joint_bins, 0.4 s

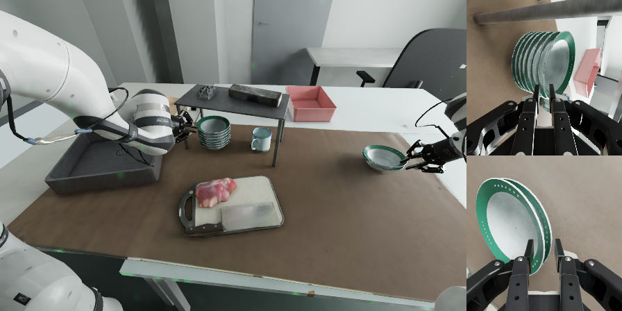R joints -18 14 -9 -121 48 136 -14, 585 -598 68, 38 35 -86, -62 -59 -51, 30. L joints -17 0 -2 -130 -112 166 32, 619 267 160, 70 -42 -58, 49 -30 82, 16. Camera -73 3 623, 75 11 -65, 12 -99 -2

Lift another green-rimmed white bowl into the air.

128 127 128 127 128 128 128 1 128 121 128 121 136 126 122 46
